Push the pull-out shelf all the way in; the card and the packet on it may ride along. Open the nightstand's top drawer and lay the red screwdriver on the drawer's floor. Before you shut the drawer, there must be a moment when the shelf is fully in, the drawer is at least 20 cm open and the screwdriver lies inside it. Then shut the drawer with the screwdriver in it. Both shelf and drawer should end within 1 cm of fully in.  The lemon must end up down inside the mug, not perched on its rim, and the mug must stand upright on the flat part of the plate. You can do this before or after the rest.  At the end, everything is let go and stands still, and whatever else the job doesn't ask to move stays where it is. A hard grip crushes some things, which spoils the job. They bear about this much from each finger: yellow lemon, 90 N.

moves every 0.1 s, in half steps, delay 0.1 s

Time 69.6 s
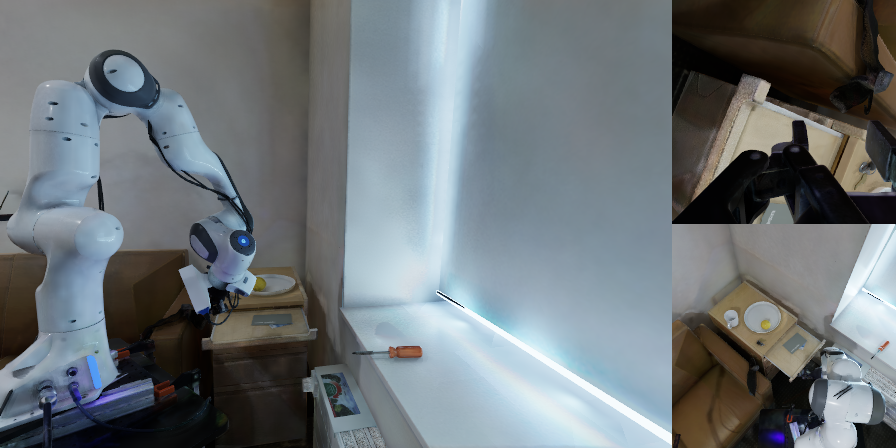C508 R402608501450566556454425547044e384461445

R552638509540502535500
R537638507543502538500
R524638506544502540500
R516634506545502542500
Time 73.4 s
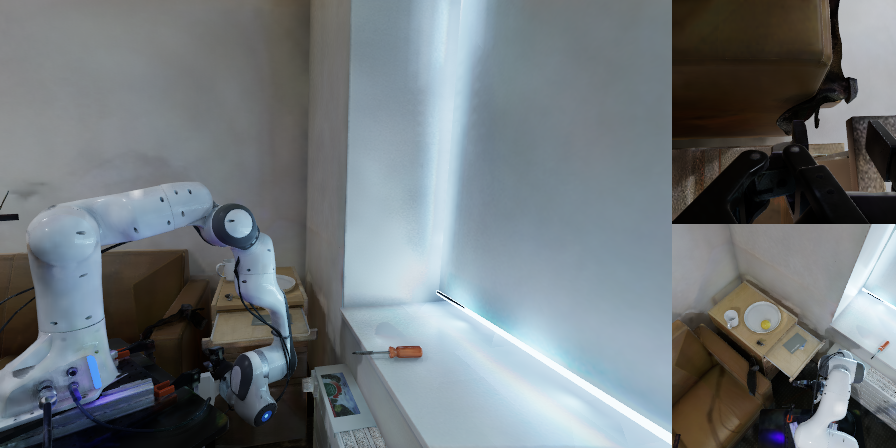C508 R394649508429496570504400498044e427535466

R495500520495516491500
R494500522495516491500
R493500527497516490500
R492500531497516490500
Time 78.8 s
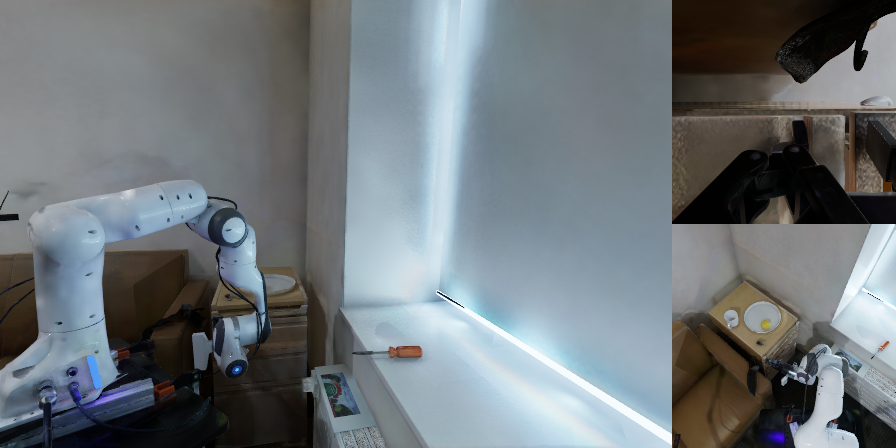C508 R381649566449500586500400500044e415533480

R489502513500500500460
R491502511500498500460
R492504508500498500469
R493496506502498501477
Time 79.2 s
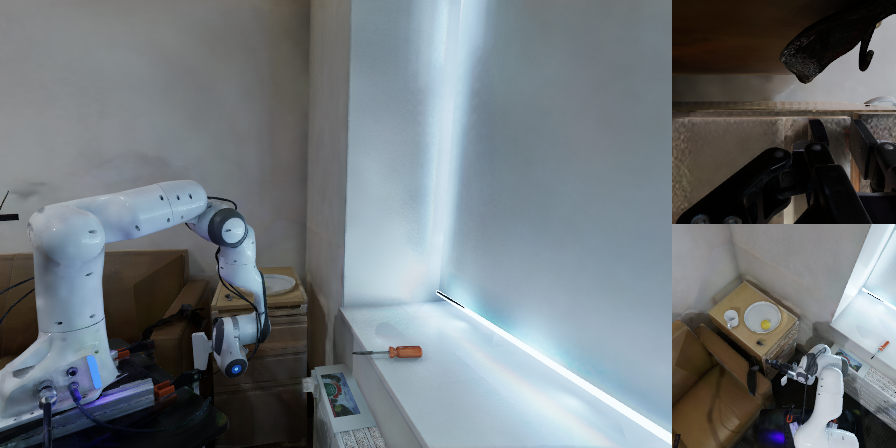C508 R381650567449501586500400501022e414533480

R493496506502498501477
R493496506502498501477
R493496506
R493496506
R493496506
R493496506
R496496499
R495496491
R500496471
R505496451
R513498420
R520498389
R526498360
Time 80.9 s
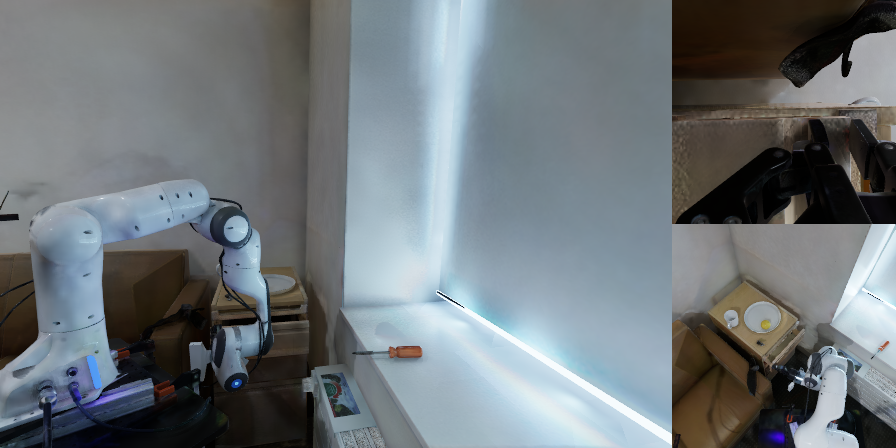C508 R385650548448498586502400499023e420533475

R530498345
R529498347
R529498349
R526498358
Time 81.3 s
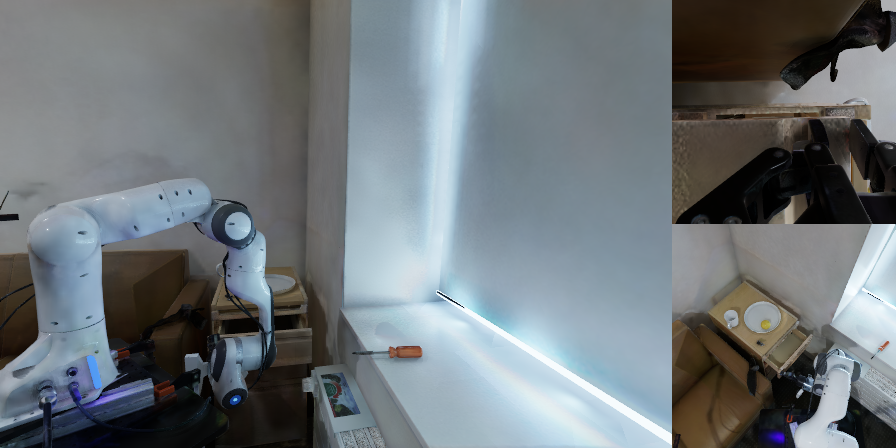C508 R389650530448498585502400499023e425532469

R524498367
R519498387
R517498402
R511498418
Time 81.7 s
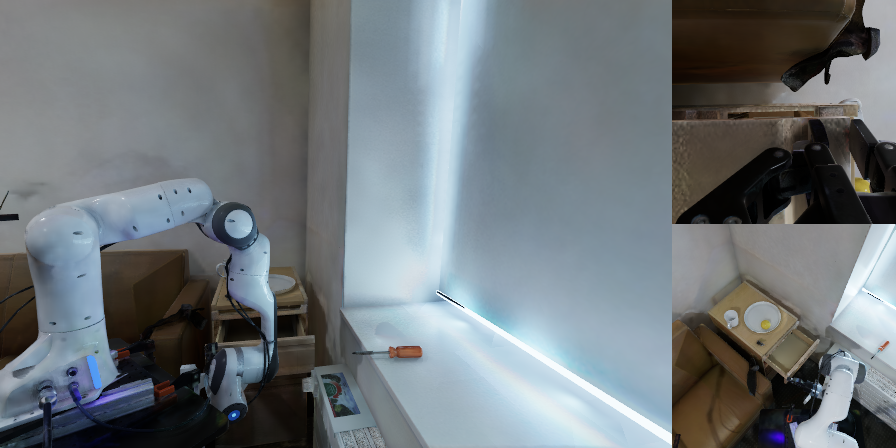C508 R392650517448499585502400500022e428532465

R510498429
R508498438
R506496445
R500496469
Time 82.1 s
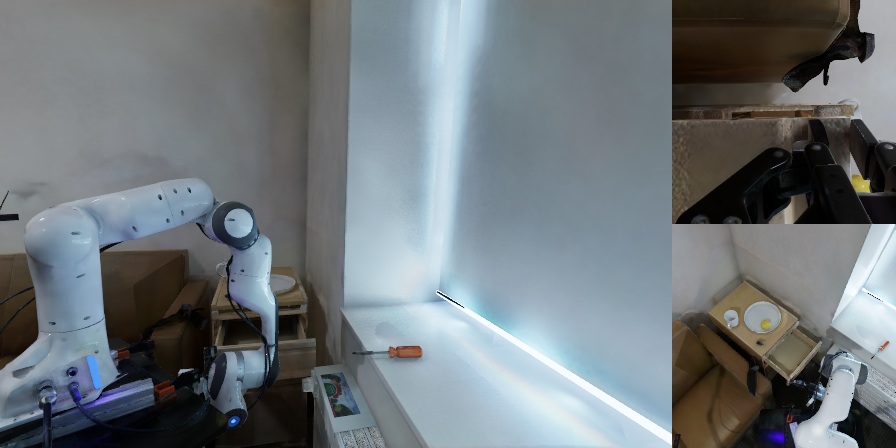C508 R393650513448499585502400500022e429532464

R494496493
R495498495
R495498495
R495498495
R495498495
R495498495
R495498495
R495498495
R495498495
R495498495
R495498495
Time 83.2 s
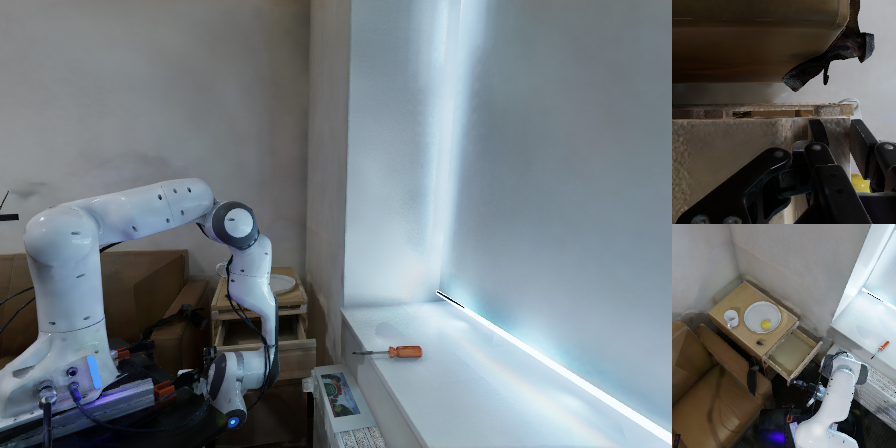C508 R393650513449499586501400500022e429532463

R495498495
R495496495
R495496495
R495496495
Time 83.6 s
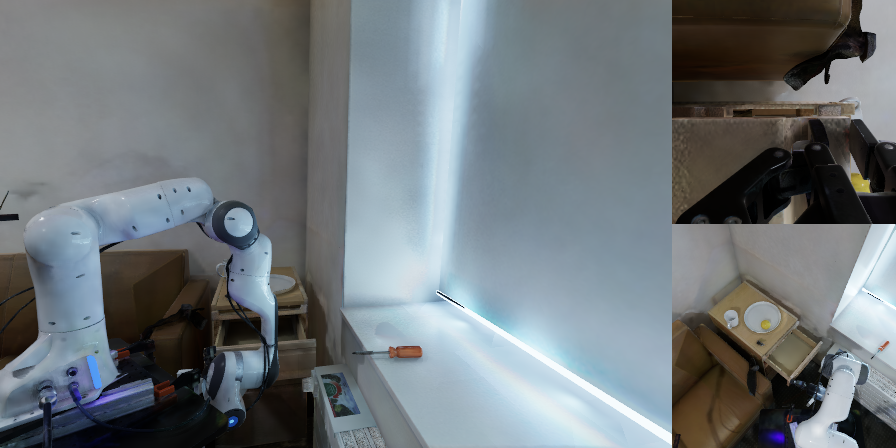C508 R393650513449500586500400500022e429532463

R495496495
R495496495
R495496495
R495496495502500499521
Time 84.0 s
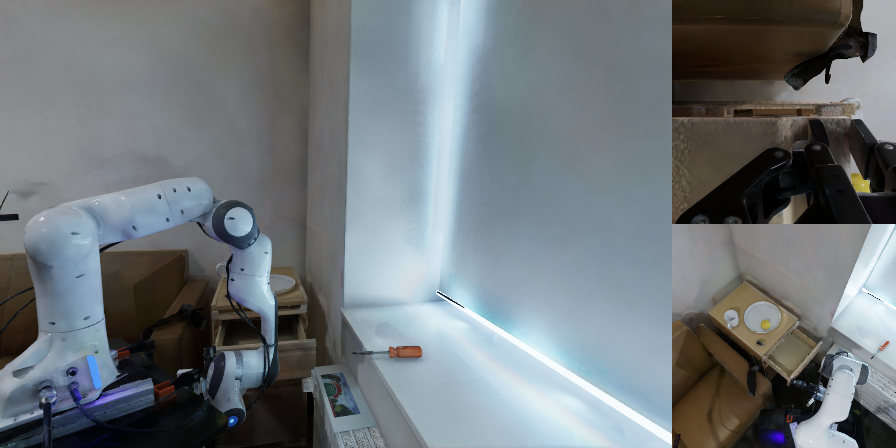C508 R393650513449500586500400500022e429531463

R495496495502500499521
R495496495502500499521
R501496498501500502514
R514496505
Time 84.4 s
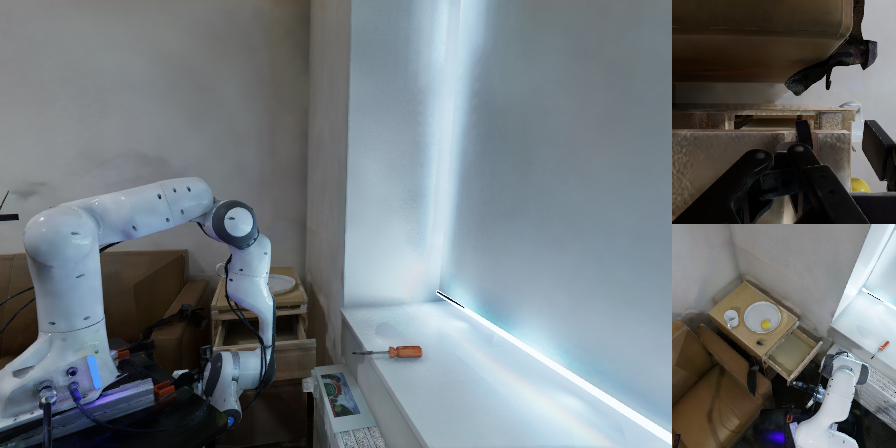C508 R390650511449501586500400501044e429531463

R519496507
R518496505
R516498504
R511500501
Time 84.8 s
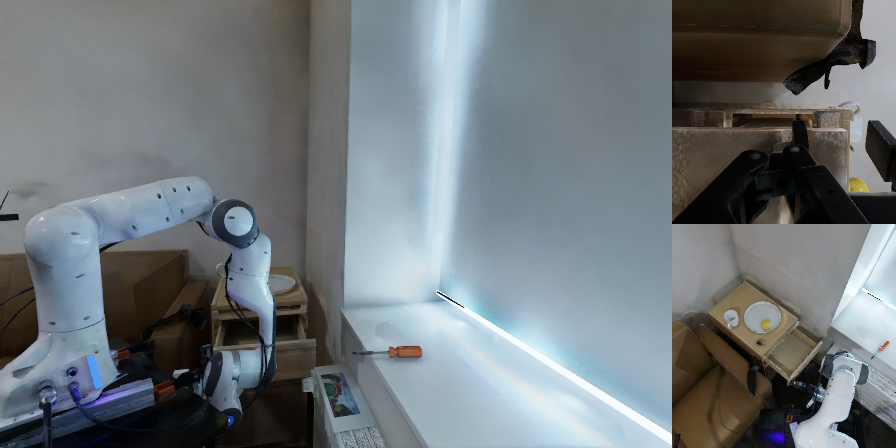C508 R392650512449501586498400500044e429531463

R506502500
R503502497
hold
hold
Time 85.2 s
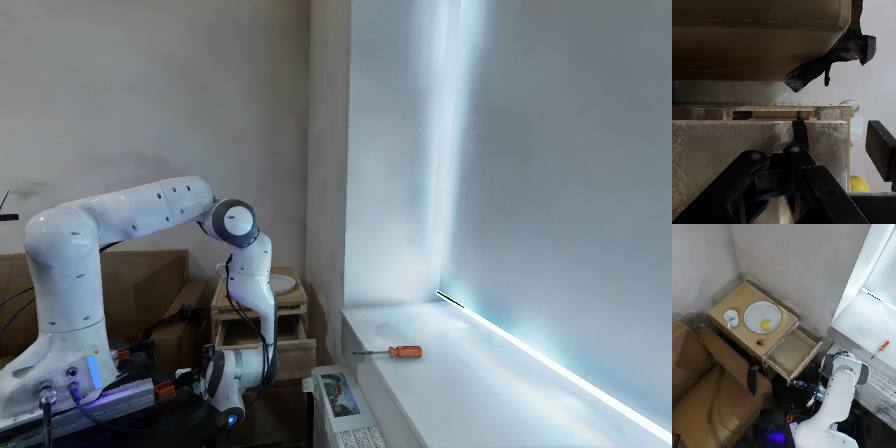C508 R393650512449501586499400501044e429531463

hold
R511500493
R521500486
R537500475
R547500468
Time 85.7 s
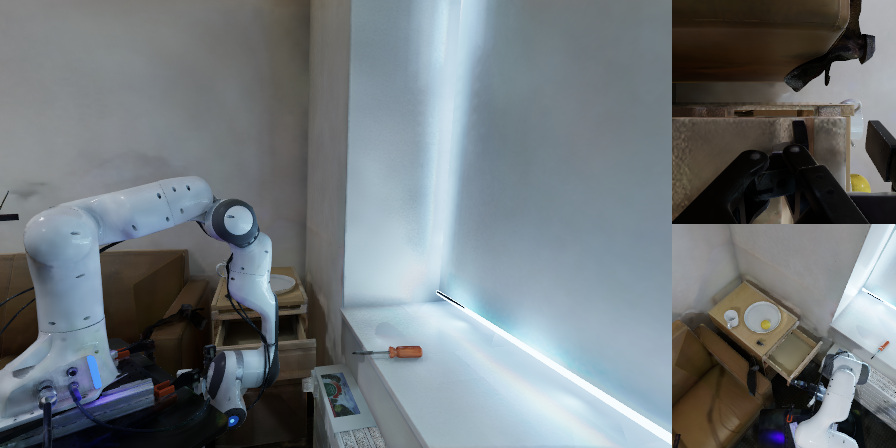C508 R395650511448501586500400501044e429531462

R550494470499500498500
R547488475496498495500
R540466487487492483500
R535442501478486471500
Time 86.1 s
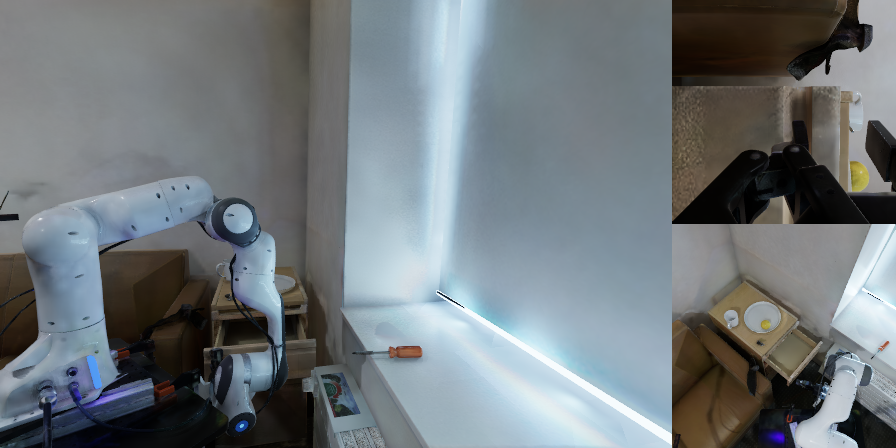C508 R402650505448503585498400502044e429526461

R535414507463478456500
R532392510452472445500
R533376506446472440500
R535368499445476442500
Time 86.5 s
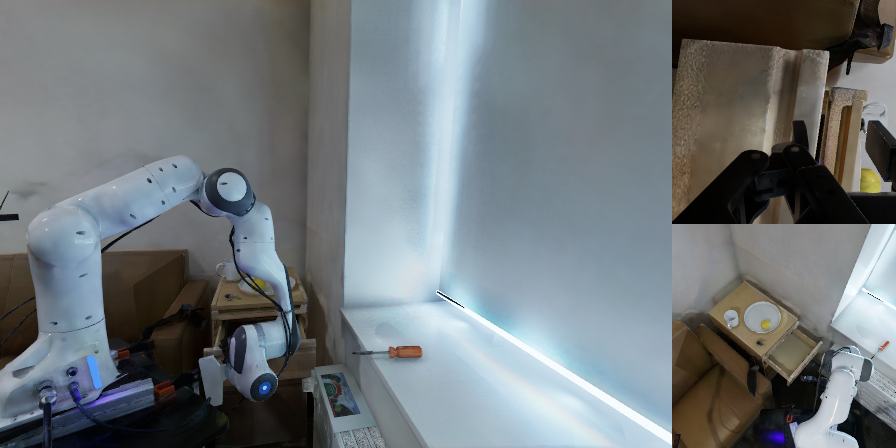C508 R412641506442530576475405519044e421506464

R544374480447486448521
R555384460449494456521
R574400436453506465519
R589414422455516473509
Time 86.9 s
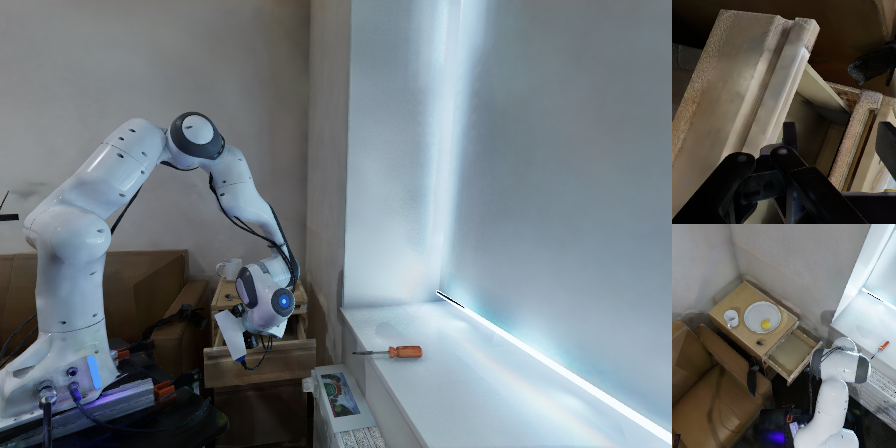C508 R423624503448562558451422540065e403479462

R604428410457526481500
R614438403457532485500
R620442401457536487500e470448434
R625446404458538489500e476460442
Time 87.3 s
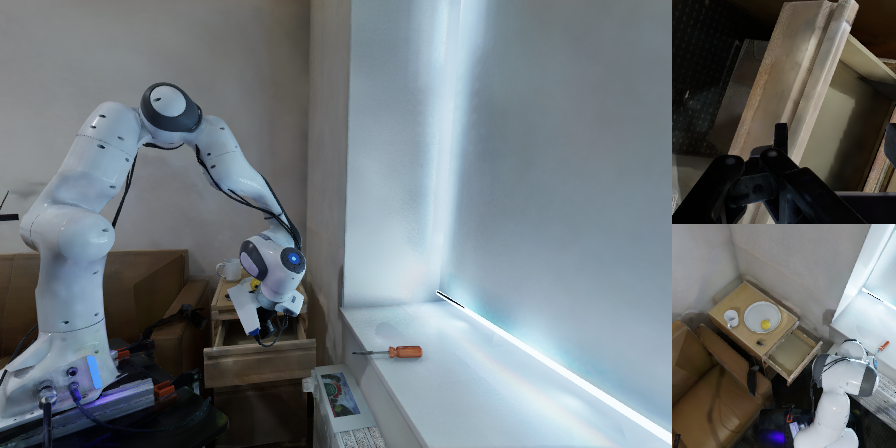C508 R439616490460577550452436560065e397469454

R629446409459540488500
R637444411459540488500
R642446412459540488500
R644448413460540490500
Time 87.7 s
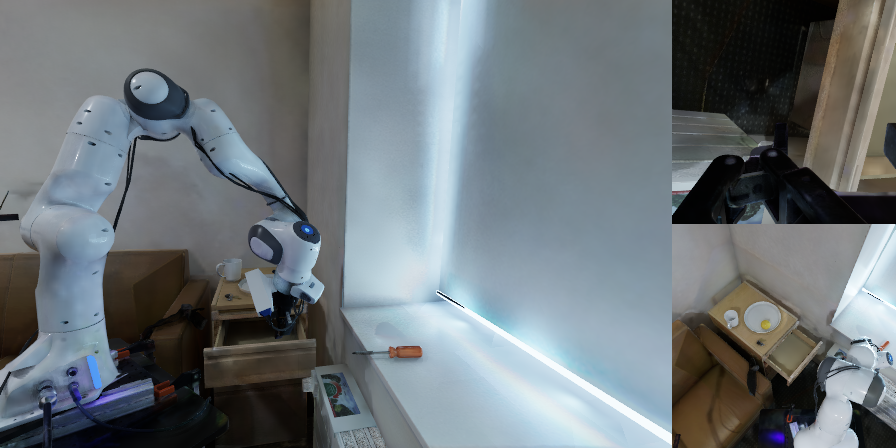C508 R462607472474590536466457584065e395465448

R645452417460538490500
R648456420459536488500
R652470434462532490500
R656480447464528489500
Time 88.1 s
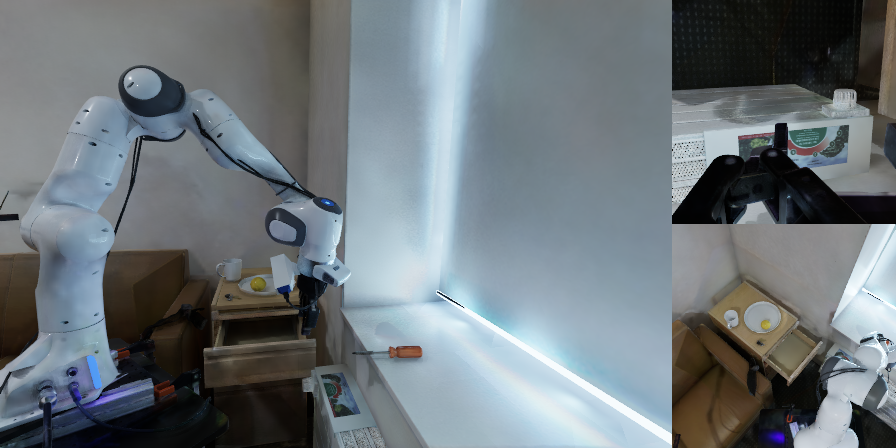C508 R484598457485596523483475595065e398466448

R661494469467520492500e571574555
R668504483469516494500e585590554
R675516504476510494500
R680526522481506493500
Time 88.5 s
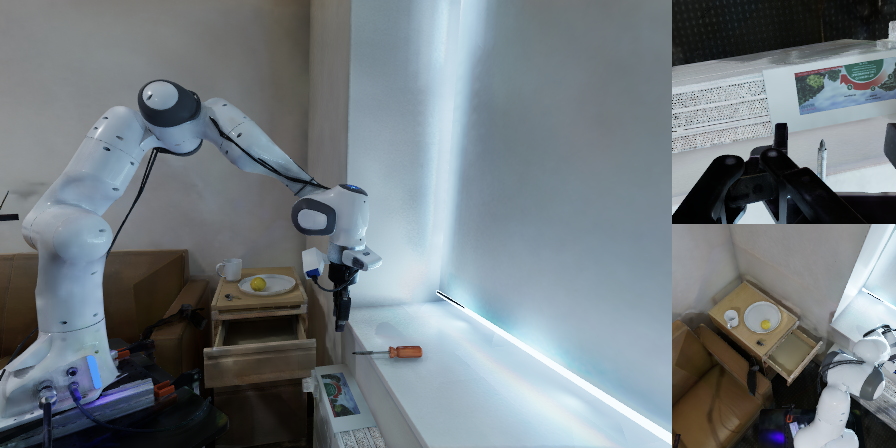C508 R504595451492599511493489599065e404473452

R673534536486500494500
R666538546488498495500
R639538547493496496500
R618534547495496497500
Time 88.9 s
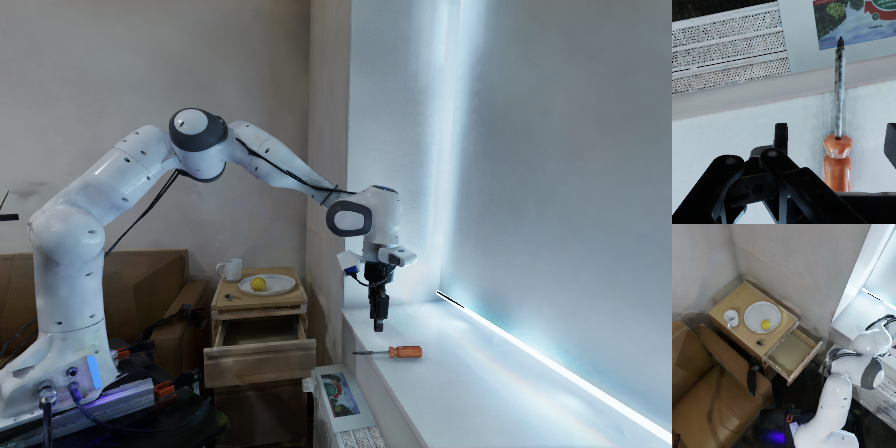C508 R531597453498600502495498600065e418489456

R590530542
R573522540500496500500
R556518539
R543514536502496499500
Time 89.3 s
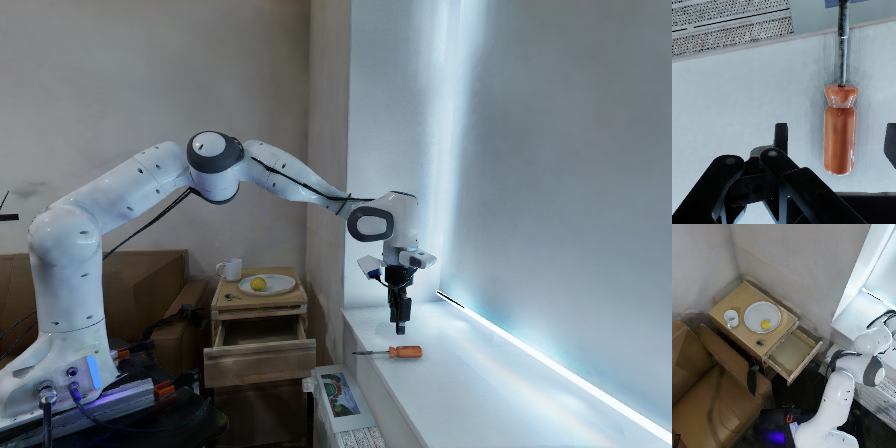C508 R542599455499600499495501600065e426500455

R532512535
R523512533
R515512531
R510510530
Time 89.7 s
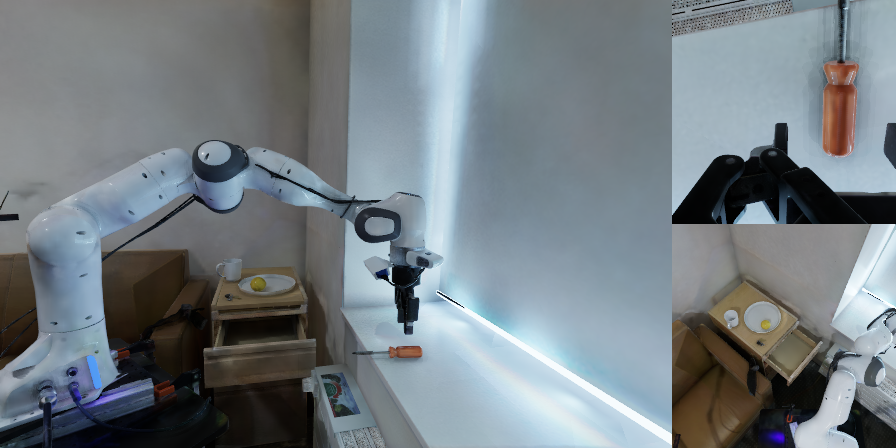C508 R546600456500600498495502600065e428505454

R505510528505498503500
R503510528507498502500
R502510529507498502500
R500510529507496502500
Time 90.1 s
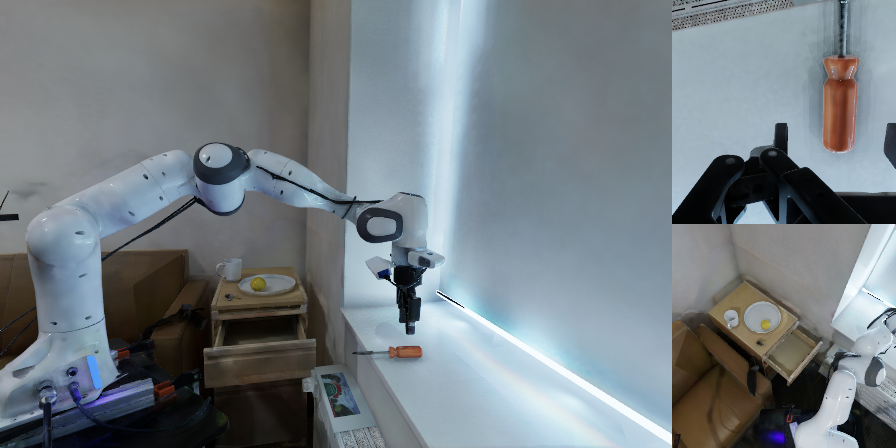C508 R546600456500600498495502600065e429506454

R501508525
R500506516
R502504508
R501500504
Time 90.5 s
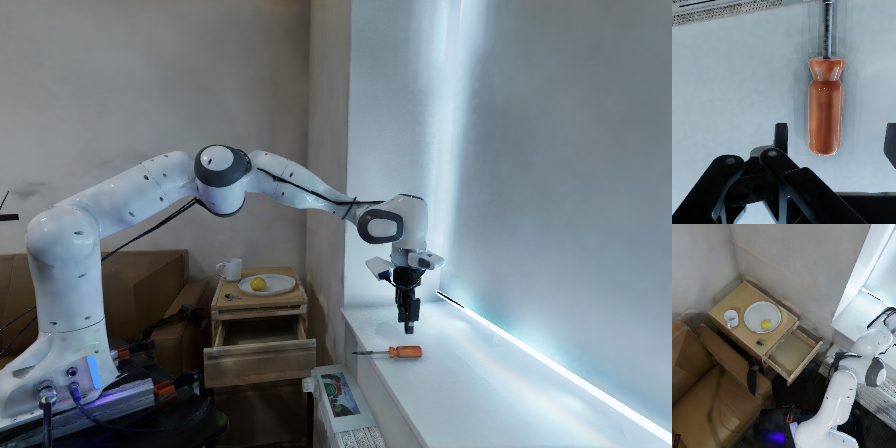C508 R546601459499600500494500600065e429507453

hold
hold
hold
hold
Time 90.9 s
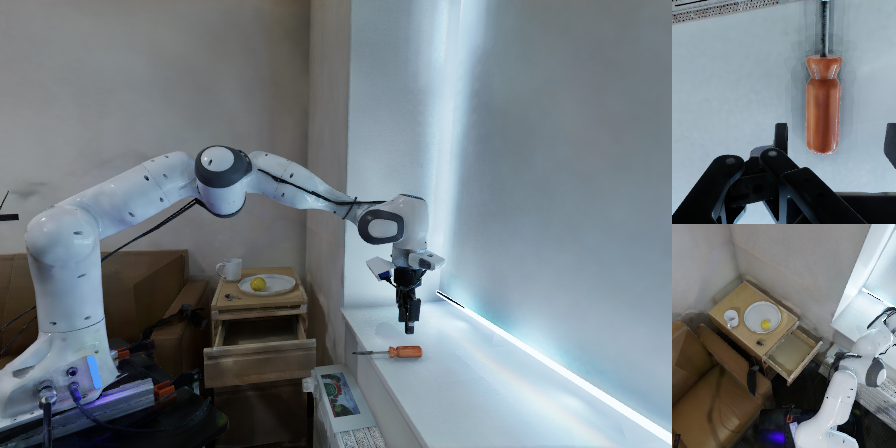C508 R547601460499600501494499600065e430508453

hold
R498512501
R500522500
R501548502500496500500
R504568501499494498500
R508574500499494496500
R514574498498496494500
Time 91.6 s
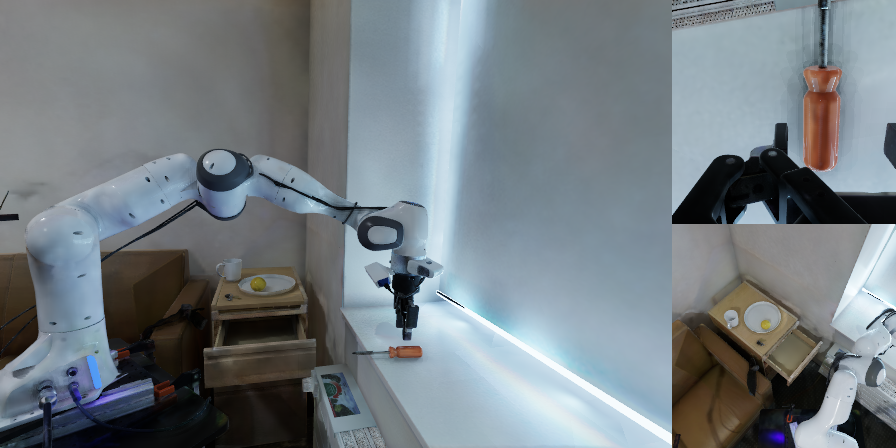C508 R545607460497600501493499600065e430510453

R516560498498496494500
R518546499498498494500
R518532499498498494500
R518524499500498494500
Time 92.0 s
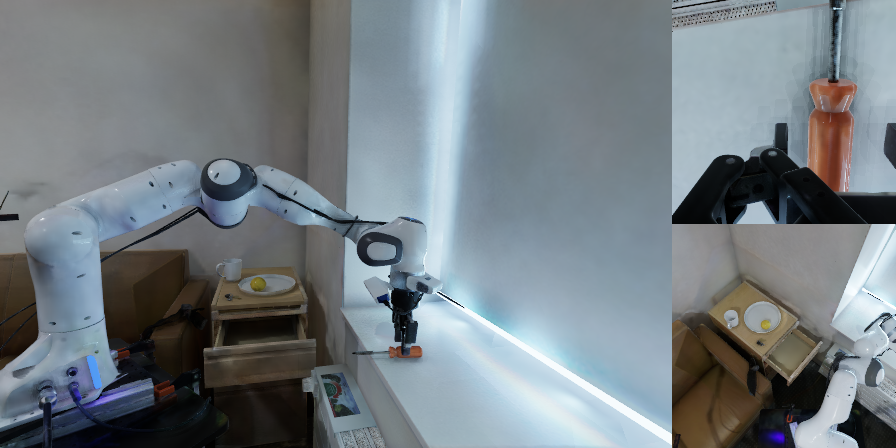C508 R545617460497600500492500600065e432515454

R516518500500498494500
R516516500500498494500
R516512500498498494500
R516508500498500494500
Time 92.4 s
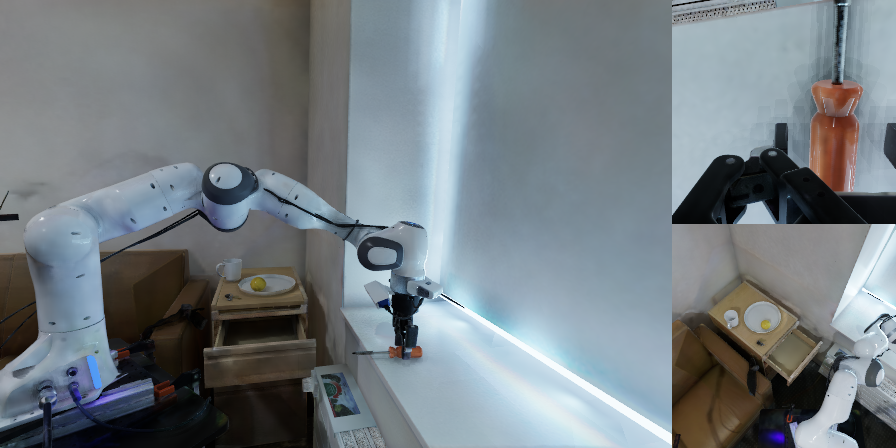C508 R545619460497600500492499600065e432517453

R514506498498500494500
R514504498500500494500
R512502499500500494500
R512502499498500494500
